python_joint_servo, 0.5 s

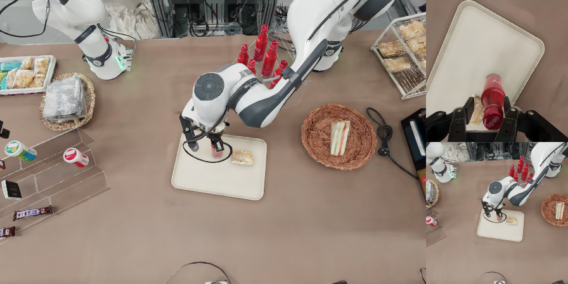R joints -26 39 -26 -82 17 117 16, 491 -514 170, 0 0 -100, -95 -31 0, 46. Camera 806 -494 950, -37 -3 -93, 0 100 -4
arm.servo_j([-0.462, 0.679, -0.454, -1.438, 0.299, 2.038, 0.275])
arm.gripper.move(0.046)

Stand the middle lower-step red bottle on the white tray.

arm.servo_j([-0.434, 0.500, -0.486, -1.550, 0.241, 1.982, 0.281])
arm.gripper.move(0.062)
